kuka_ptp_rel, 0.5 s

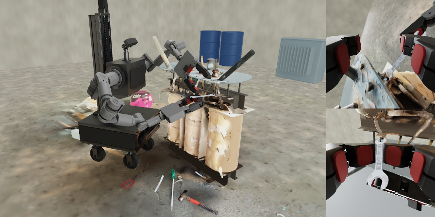R joints -36 45 -3 -99 -92 48 -30, 650 -164 698, 73 59 34, -63 78 0, 2. L joints -43 97 28 -58 59 -26 -140, 646 -185 799, 65 -63 -41, -54 -1 -84, 106. Camera 945 -1737 1199, -32 88 -34, 94 34 0

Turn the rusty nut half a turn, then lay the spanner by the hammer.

R: PTP_REL {A1 5.23, A2 1.62, A3 -5.59, A4 16.83, A5 -18.27, A6 3.85, A7 28.49}
R: GRIP(0.0)
L: PTP_REL {A1 1.54, A2 1.13, A3 2.28, A4 0.90, A5 1.51, A6 4.71, A7 -3.43}
